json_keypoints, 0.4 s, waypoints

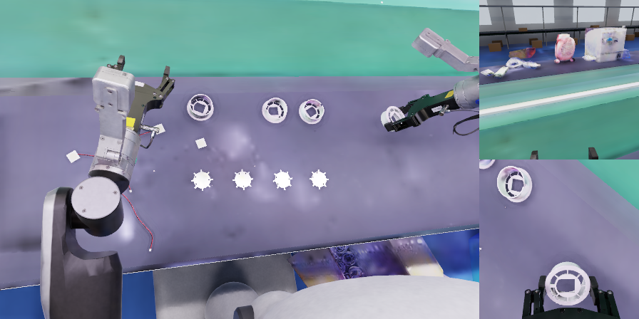R 389 -324 71, 6 31 -95, 63 -75 -21, 57. L 458 216 151, 94 -24 -23, -25 -97 -1, 69. Camera 158 191 707, 23 -22 -95, -10 -98 20
{"right": {"points": [382.1, -361.1, 185.3, 364.7, -295.2, 79.4, 413.4, -352.5, 63.5]}, "left": {"points": [345.2, 245.8, 178.9, 446.9, 173.3, 150.8, 469.5, 259.7, 151.4]}}

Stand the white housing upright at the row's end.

{"right": {"points": [372.2, -329.5, 193.6, 360.6, -223.5, 130.4, 393.7, -261.0, 92.5]}, "left": {"points": [331.1, 236.4, 165.7, 393.5, 125.6, 150.7, 451.1, 194.0, 151.5]}}
